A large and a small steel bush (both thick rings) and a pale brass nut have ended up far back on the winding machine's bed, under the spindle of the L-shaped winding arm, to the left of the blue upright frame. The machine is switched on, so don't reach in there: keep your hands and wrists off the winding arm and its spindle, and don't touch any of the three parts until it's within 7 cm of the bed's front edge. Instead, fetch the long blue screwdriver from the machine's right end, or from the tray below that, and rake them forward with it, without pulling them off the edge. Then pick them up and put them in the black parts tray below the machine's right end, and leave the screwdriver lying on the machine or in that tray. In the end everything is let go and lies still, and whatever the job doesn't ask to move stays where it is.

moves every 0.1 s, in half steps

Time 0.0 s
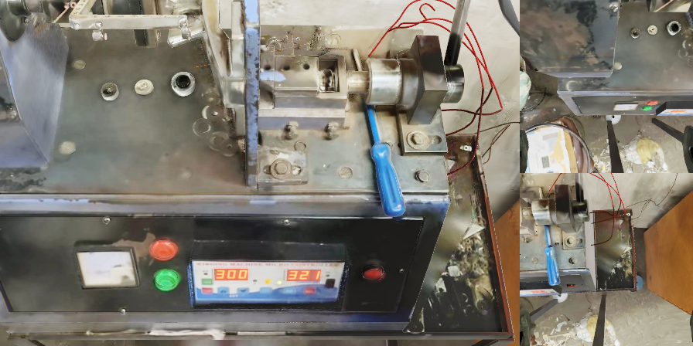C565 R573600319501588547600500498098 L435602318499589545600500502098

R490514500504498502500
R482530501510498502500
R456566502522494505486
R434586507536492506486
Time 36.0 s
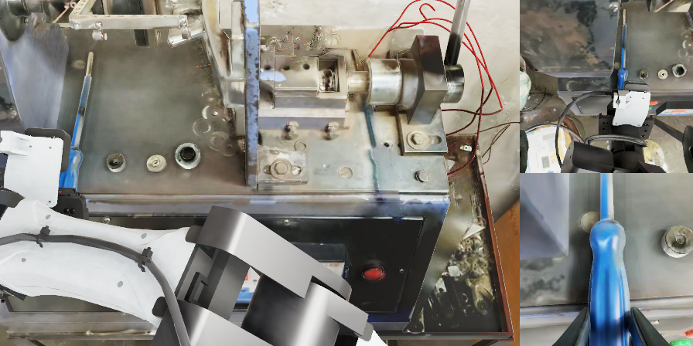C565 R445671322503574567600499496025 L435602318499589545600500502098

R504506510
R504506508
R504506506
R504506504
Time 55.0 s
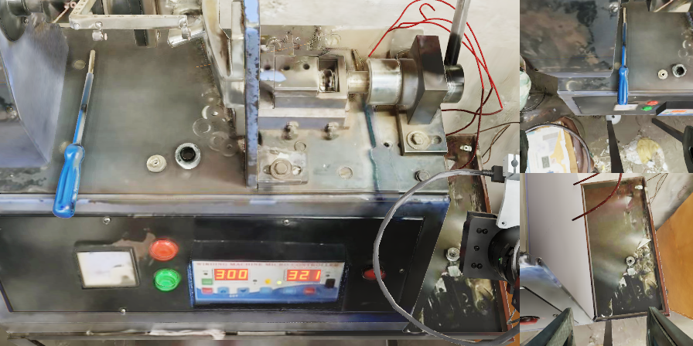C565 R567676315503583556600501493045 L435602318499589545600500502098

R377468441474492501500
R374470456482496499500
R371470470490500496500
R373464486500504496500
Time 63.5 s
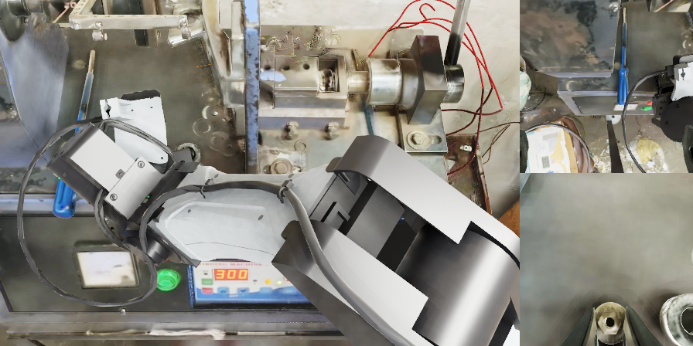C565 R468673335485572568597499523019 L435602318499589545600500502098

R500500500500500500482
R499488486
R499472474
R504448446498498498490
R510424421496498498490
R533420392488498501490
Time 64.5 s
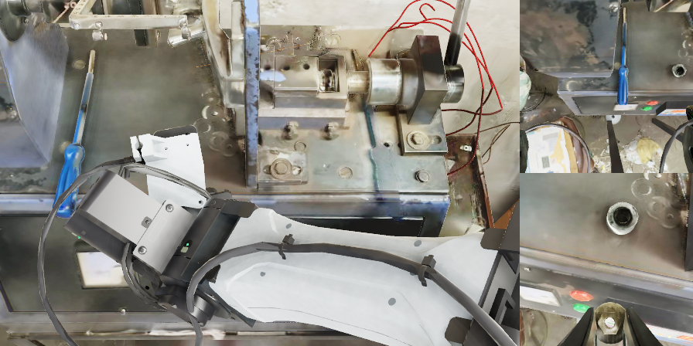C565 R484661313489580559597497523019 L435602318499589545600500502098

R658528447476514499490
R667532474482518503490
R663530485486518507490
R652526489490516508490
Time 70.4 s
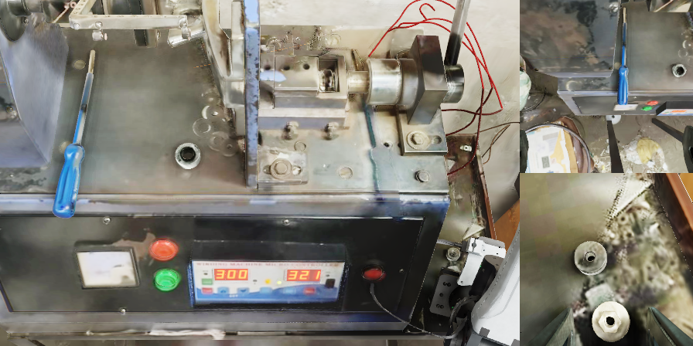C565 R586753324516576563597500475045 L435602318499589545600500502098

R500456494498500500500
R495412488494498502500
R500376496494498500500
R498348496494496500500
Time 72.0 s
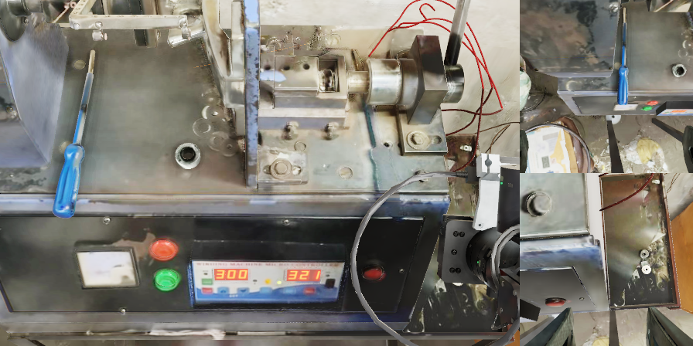C565 R558673312499585553600502498045 L435602318499589545600500502098

R370474462486500499500
R367470476494504496500
R369464488502508496500
R370462500506510496500
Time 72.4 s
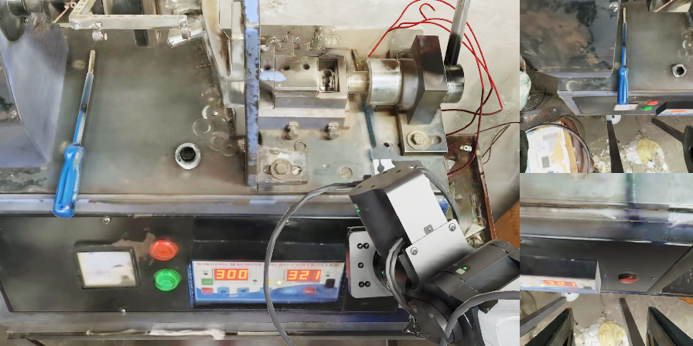C565 R532670307494587548600502509045 L435602318499589545600500502098

R368460504510508496500
R368458508512508495500
R364456508514504495500
R373458518516508497500
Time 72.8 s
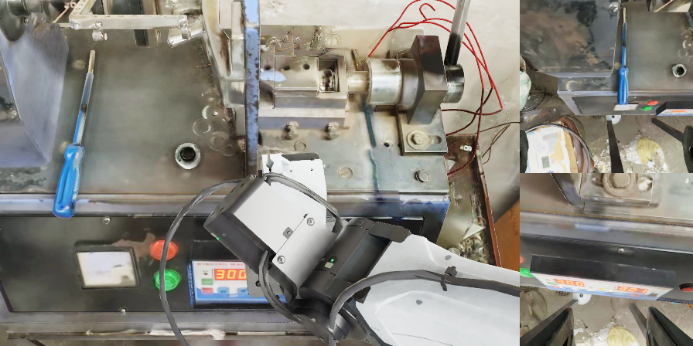C565 R506665307491586551599502514045 L435602318499589545600500502098

R381462523518510497500
R404472538522520497500
R416478550526524497500
R437484567530534499500
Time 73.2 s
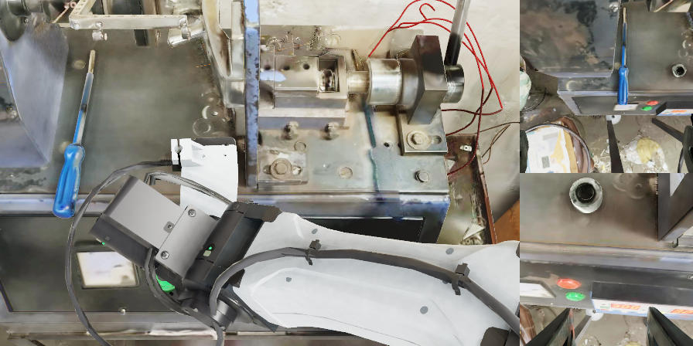C565 R486662312493581558600503508045 L435602318499589545600500502098

R447486578534540500500
R466490582532540501505
R478494581528536499505
R497502576520528495500
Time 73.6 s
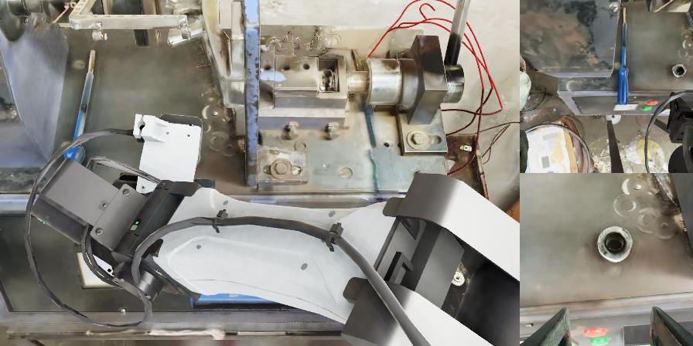C565 R477664323501574567600505493050 L435602318499589545600500502098

R511508574514520491500
R523506561510514492500
R520502545508510492500
R509494528506504492500
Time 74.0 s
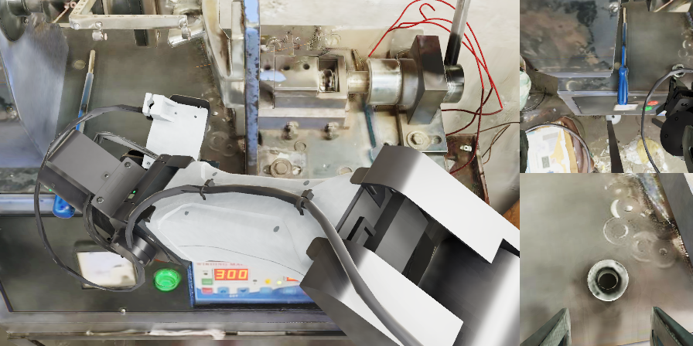C565 R479667331507573568599504486050 L435602318499589545600500502098

R503490518506502494500
R505488514506502492500
R509490512506502492500
R509490512506502492500
R509492512506502492500
R509492512506502492500
R509492512506502492500
R509492512506502492500
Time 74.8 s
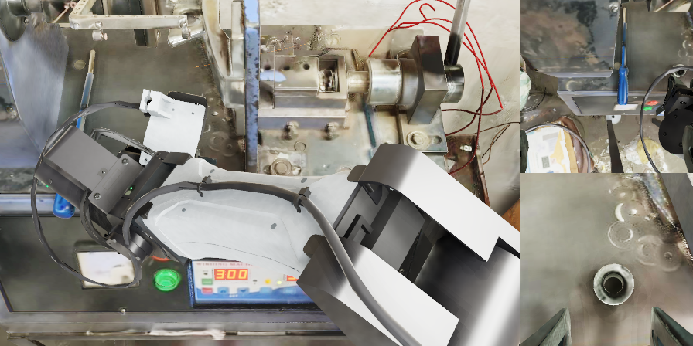C565 R478667331506573568599505485050 L435602318499589545600500502098

R509492512506502492500
R508492510504500492500
R510494506504500492500
R508498502
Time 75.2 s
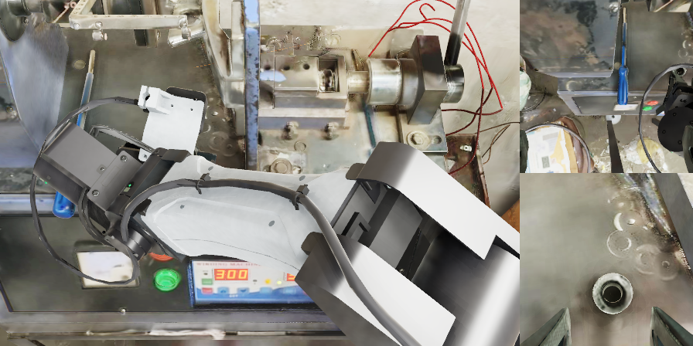C565 R479666333508571570599503485050 L435602318499589545600500502098

R506500500
R506500500
R504502498
R504502498
R504502498
R504502498
R504502498
R504502498
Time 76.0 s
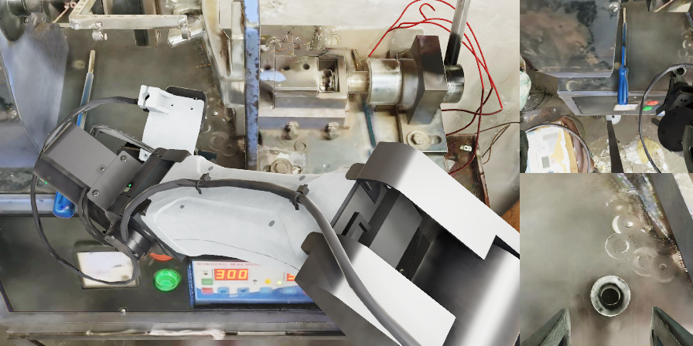C565 R479666333509570570599502485050 L435602318499589545600500502098

hold
hold
hold
hold
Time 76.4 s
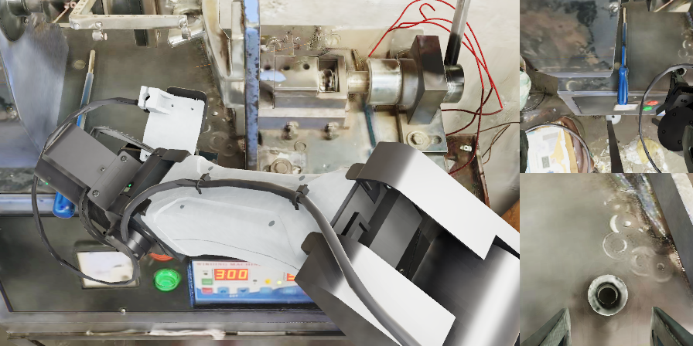C565 R480666333510571570599501485050 L435602318499589545600500502098

hold
R500506504498502500500
R500514510
R501520516498504498500
R501520518
R499516518498504500500
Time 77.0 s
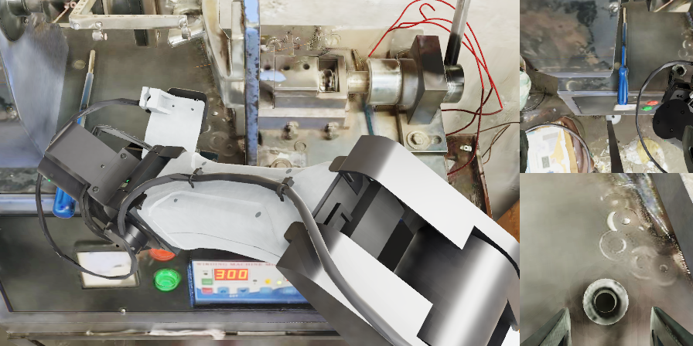C565 R480670335512571569599499484050 L435602318499589545600500502098

R499508512
R497506512
R499508512500504502500
R499510512
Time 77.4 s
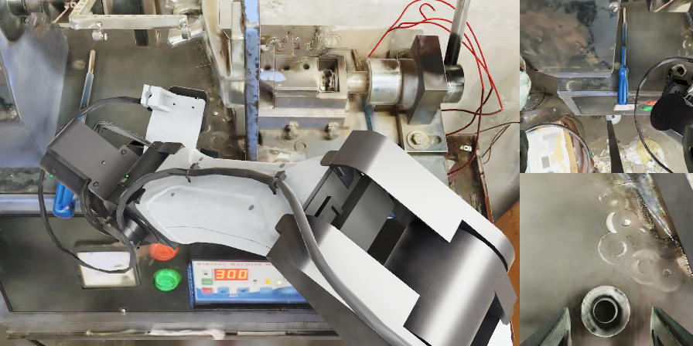C565 R480671336514572569598498483050 L435602318499589545600500502098

R499508512
R498504510500504502500
R496500508
R496498506
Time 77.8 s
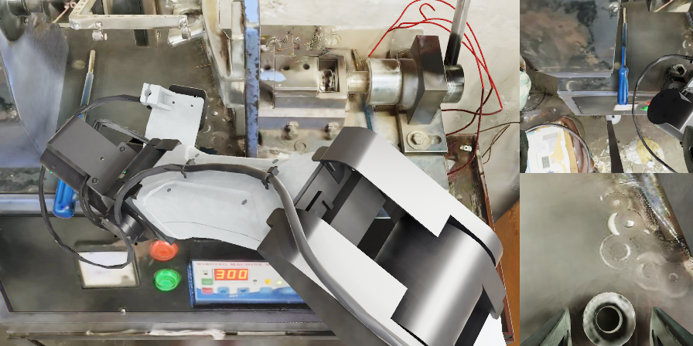C565 R480672337514572568598497482050 L435602318499589545600500502098

hold
hold
hold
R500498502500502502460
R500498502500502502460
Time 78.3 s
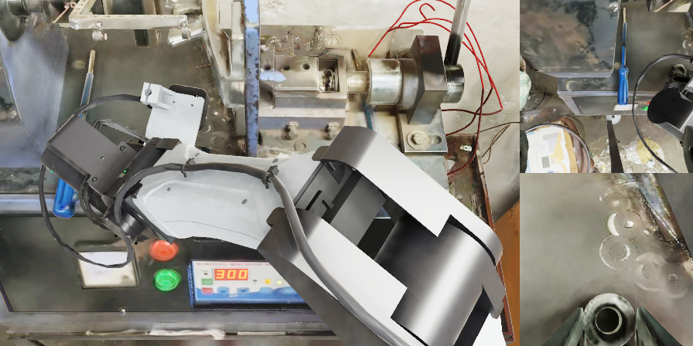C565 R480672337515572568598497482033 L435602318499589545600500502098

R500500502500500502468
R498500502500500502469
R498500500500500502469
R497484488
R497470476
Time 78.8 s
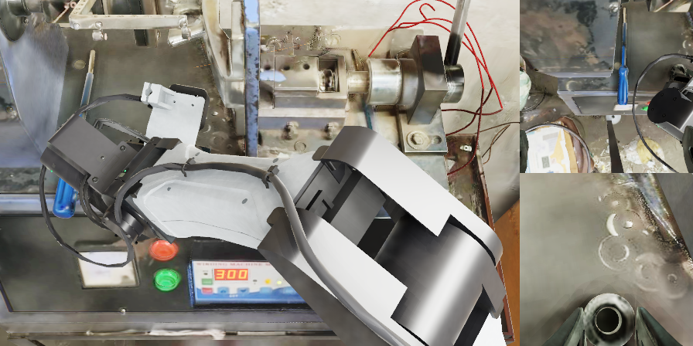C565 R480672337515572568598497481033 L435602318499589545600500502098

R500446450498498502490
R503422428498496502490
R514418407492484504490
R526428401488474507490
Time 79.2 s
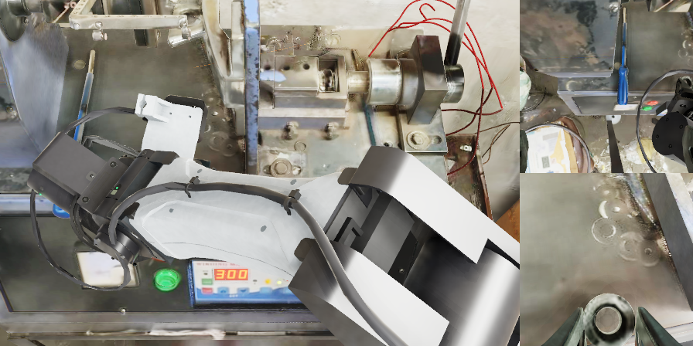C565 R482665327513573567599496485033 L435602318499589545600500502098

R548456402482466507490
R552478404476460505490
R562494417476462507490
R567500431478466509490
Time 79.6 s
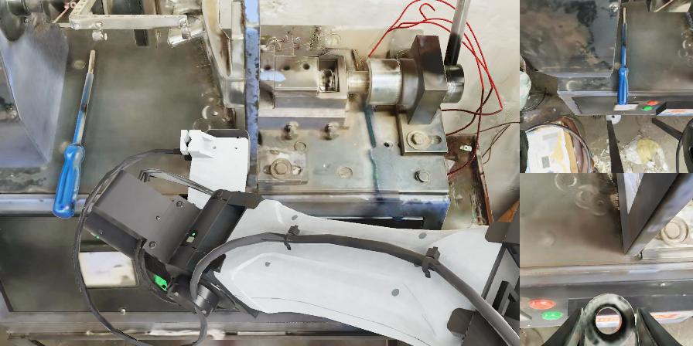C565 R495662313505580560600494500033 L435602318499589545600500502098

R590508450482476511490
R611514469485486513490
R627522484489496513490
R634526492491502512490
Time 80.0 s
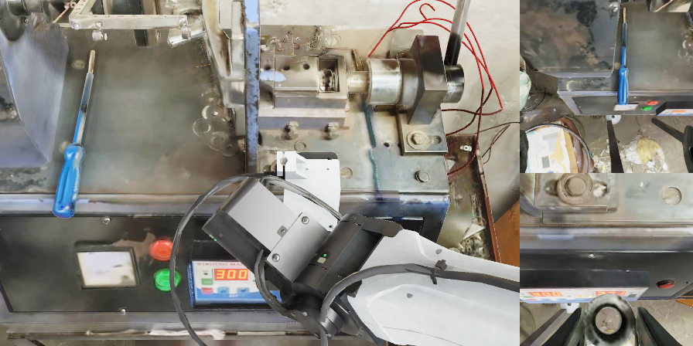C565 R518666308504585552600495501033 L435602318499589545600500502098

R634528496493502512490
R634528498493502512490
R632528500494500510490
R628530502496496510490
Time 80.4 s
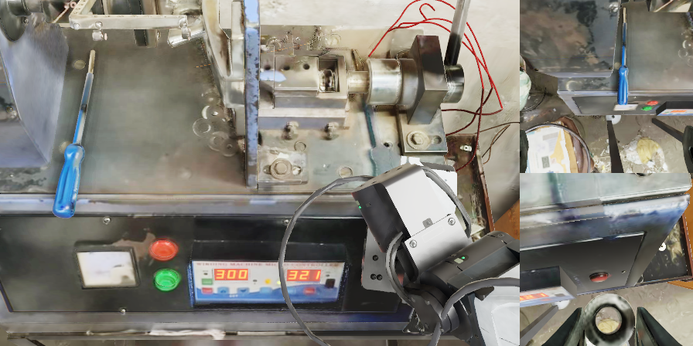C565 R546672307510588546599496487033 L435602318499589545600500502098

R622536505496492510490
R617540509498488510490
R599552516504484510490
R585564522508482508490
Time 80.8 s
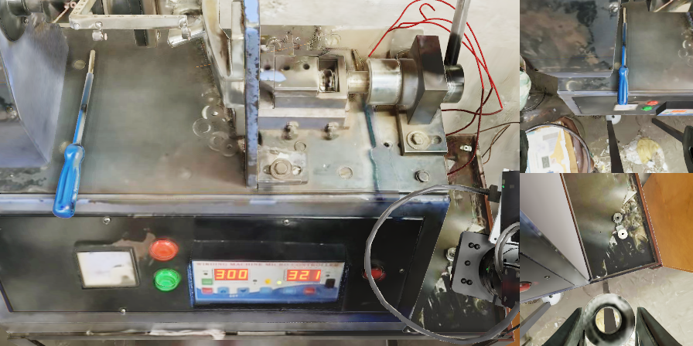C565 R571682305513592537597496476033 L435602318499589545600500502098

R563584529514480505490
R552592542524482503490
R536606554534484500490
R531612567542488496490
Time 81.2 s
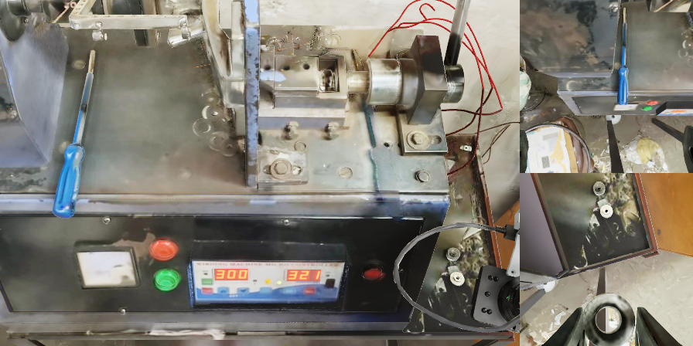C565 R580704300508596528597499475032 L435602318499589545600500502098

R526616581550490492490
R530616593556492489490
R537614604559496487490
R537610600559498487490
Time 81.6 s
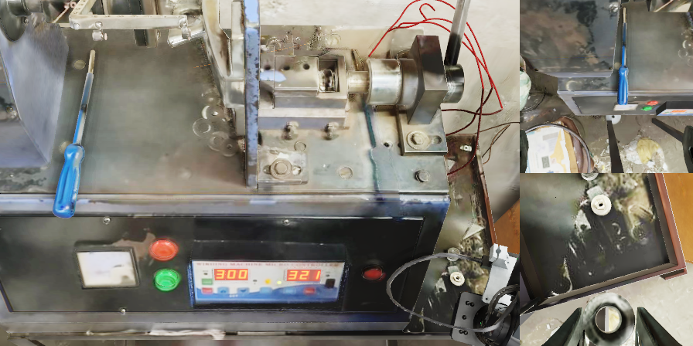C565 R583733302510593535597500474032 L435602318499589545600500502098

R530586591553496488490
R522572579548494490490
R513550567540492492490
R504538554532492495490
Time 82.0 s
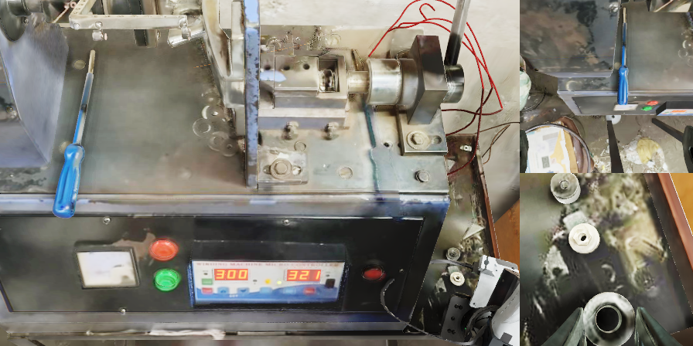C565 R587750310516586549596498472032 L435602318499589545600500502098

R498518540524492497490
R495506532520492499490
R491492526516492501490
R487492515510492504490
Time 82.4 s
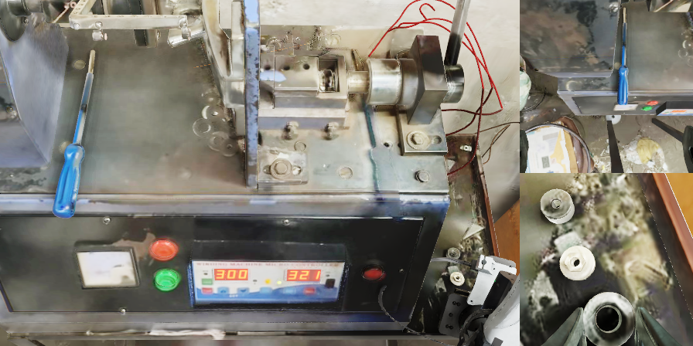C565 R589753314518582555596497472033 L435602318499589545600500502098

R482492507506492506490
R482492505506492506490
R482492505506492506490
R482492507506492506490
R482492505504492506490
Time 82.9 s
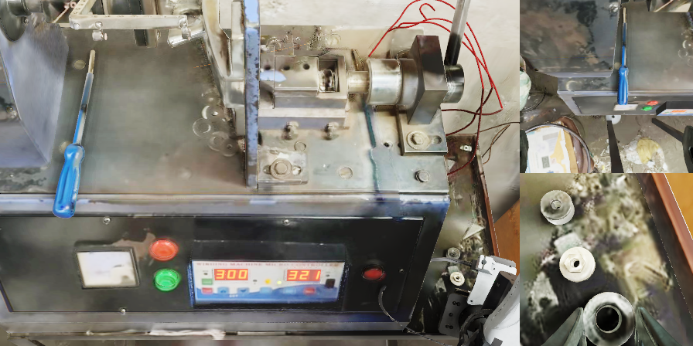C565 R589753314519581555596497472033 L435602318499589545600500502098

R482492505504492506490
R482492505504492506490
R482492505504492506490
R482492505504492506490
R484492505504492506490
R488492503504494504490
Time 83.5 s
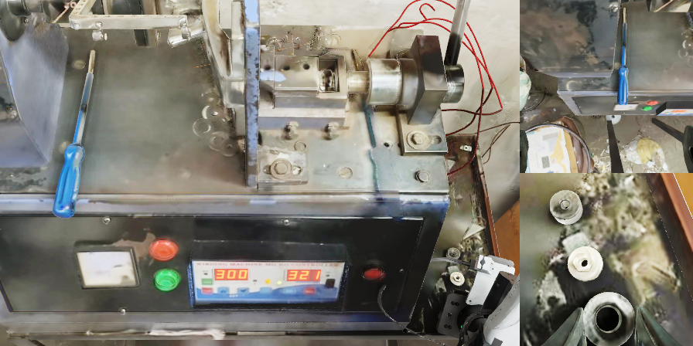C565 R587753314516581556597499474033 L435602318499589545600500502098

R492492502
R494492504
R496492504
R498492502
R498492502
R498492502
R498492504
R500492504
R498492504
R498492504
R498492504
R500492502
R500492502502498498515
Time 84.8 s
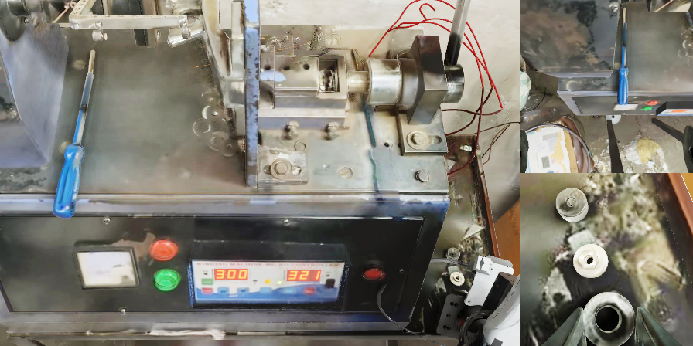C565 R587753314514581556597500475033 L435602318499589545600500502098

R500492504504498498515
R500494506504498498513
R500494504
R500496502
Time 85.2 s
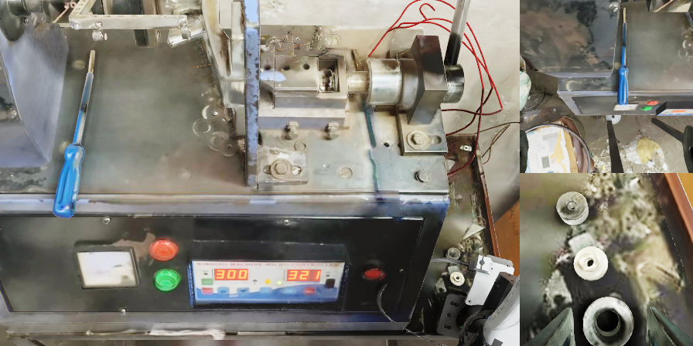C565 R587753314515581557597500475046 L435602318499589545600500502098

hold
R498482498500498500500
R496468494498498500500
R495430488494498502500
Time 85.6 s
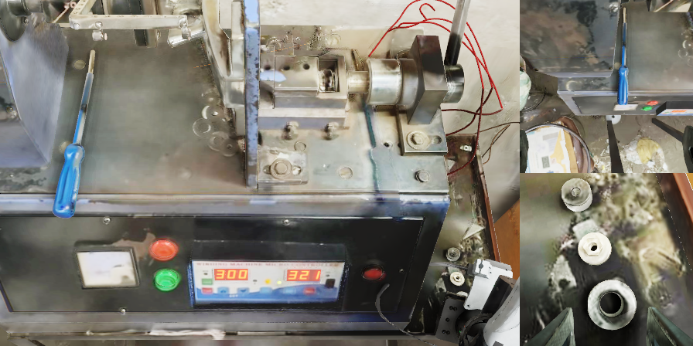C565 R585751311513583554597501475046 L435602318499589545600500501098

R502394494494498502500
R506370494490494500500
R507368486486492501500
R503402476482490503500
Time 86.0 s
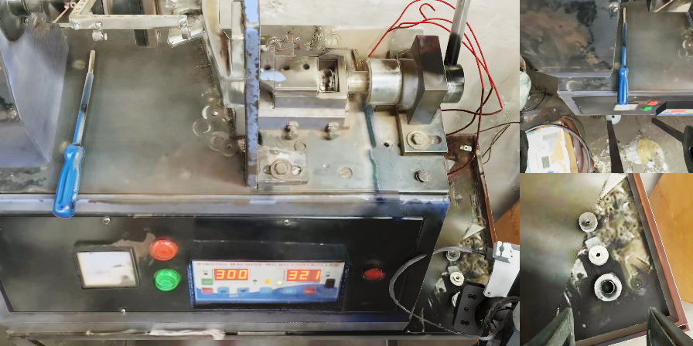C565 R586730310513585552597500477046 L435602318499589545600500501098

R497434470480490505500
R491476470482492505500
R487498471484494507500
R489508478488496505500
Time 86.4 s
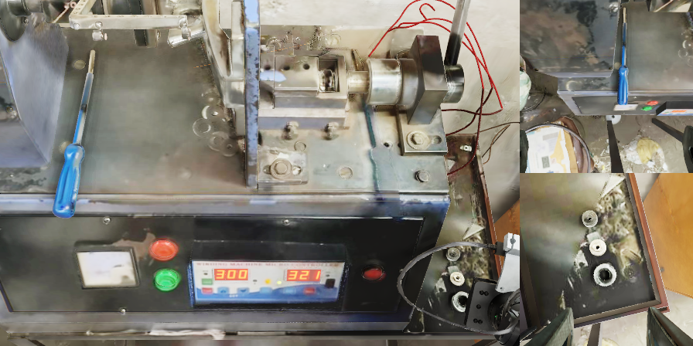C565 R586724308510588547598499480046 L435602318499589545600500501098

R493504488494498504500
R498500494
hold
hold
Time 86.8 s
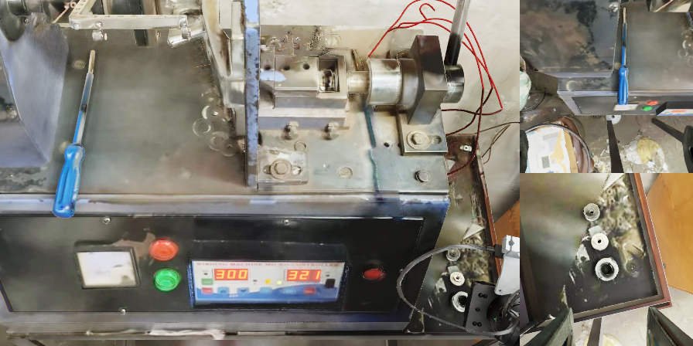C565 R586724307509588546598500481046 L435602318499589545600500501098

hold
hold
hold
hold
R500496502
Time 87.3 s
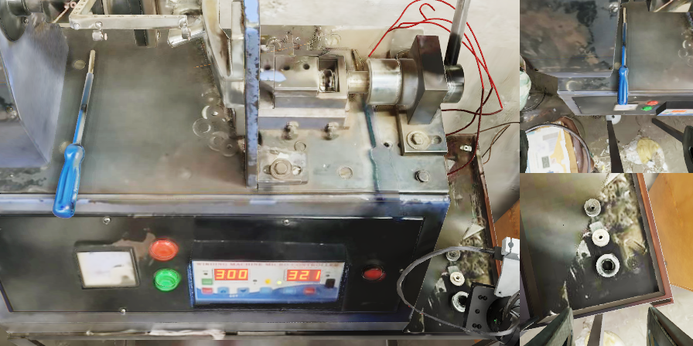C565 R585725306508589545598501481046 L435602318499589545600500501098

R502496504
R502496504
hold
hold
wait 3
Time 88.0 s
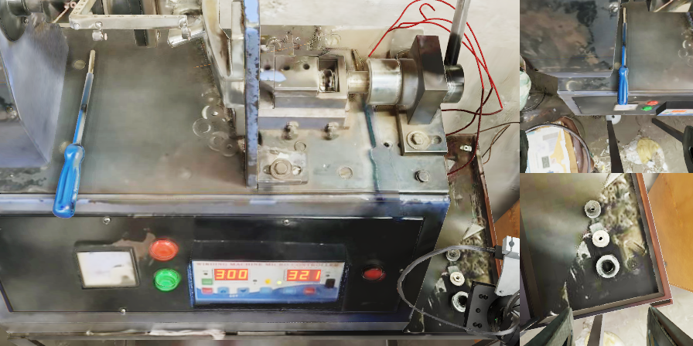C565 R585724306508589545598501481046 L435602318499589545600500501098

hold
hold
hold
hold
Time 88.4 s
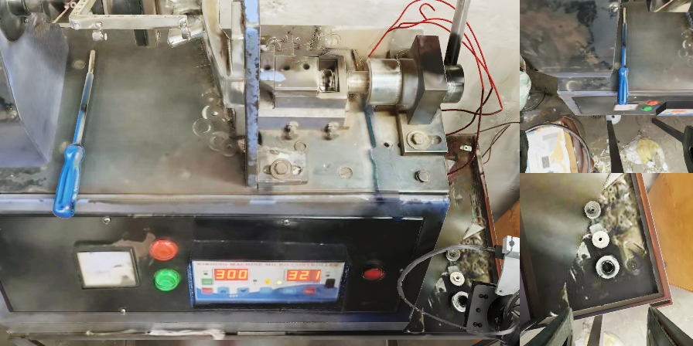C565 R585724306508589545598501481046 L435602318499589545600500501098

hold
hold
hold
